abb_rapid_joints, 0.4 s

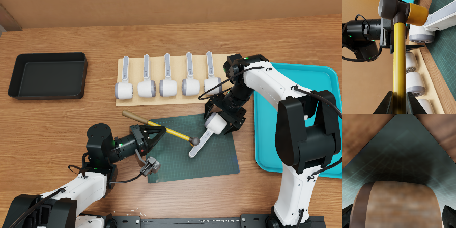R joints 14 125 89 -70 -25 48, 317 -100 37, -34 36 -87, -64 -77 -7, 82. L joints -7 82 12 47 54 105, 266 78 125, 44 -87 -22, -16 17 -97, 13. Camera 65 39 801, 35 2 -94, -1 -100 -2
T_ROB_R: MoveAbsJ [13.9,125.2,89.0,-70.1,-25.4,47.9], vmax, fine, tool0;
T_ROB_R: g_MoveTo 81.6;
T_ROB_L: MoveAbsJ [-7.0,82.5,12.4,46.9,54.3,105.3], vmax, fine, tool0;
T_ROB_L: g_MoveTo 12.6;

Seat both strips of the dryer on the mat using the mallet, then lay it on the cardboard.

T_ROB_R: MoveAbsJ [13.5,126.2,89.8,-70.2,-26.9,47.0], vmax, fine, tool0;
T_ROB_R: g_MoveTo 81.8;
T_ROB_L: MoveAbsJ [-9.9,83.2,14.4,46.5,53.1,106.6], vmax, fine, tool0;
T_ROB_L: g_MoveTo 0.0;
